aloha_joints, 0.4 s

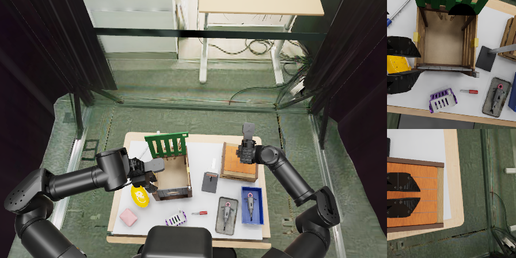R joints -52 -49 57 -87 -118 46 -60, 541 -266 145, 35 -4 -94, -9 -100 0, 12. L joints -78 58 -79 -131 51 80 -32, 352 146 209, 4 -21 -98, -98 -19 0, 27. Camera 65 -44 1292, 47 2 -88, 4 -100 0
[-1.367, 1.008, -1.386, -2.292, 0.898, 1.392, -0.551, 0.25, -0.905, -0.848, 0.987, -1.514, -2.059, 0.798, -1.044, 0.11]

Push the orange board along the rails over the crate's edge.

[-1.380, 0.873, -1.401, -2.223, 1.052, 1.443, -0.378, 0.24, -0.973, -0.762, 1.014, -1.346, -1.916, 0.805, -0.910, 0.01]
